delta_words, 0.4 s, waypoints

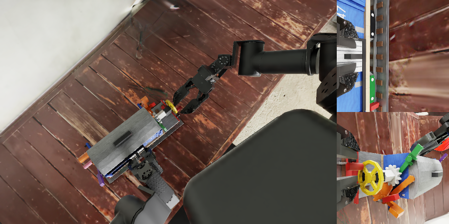R 45 852 257, -66 50 -56, -64 0 77, 31. L -108 836 59, -31 87 39, -77 1 -64, 27. Camera 953, 0 96 27, 100 0 0

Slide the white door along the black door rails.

R right 21 up 22 away 16 tipaway 0 open 1 L right 5 up 21 near 7 tipaway 0 open 1
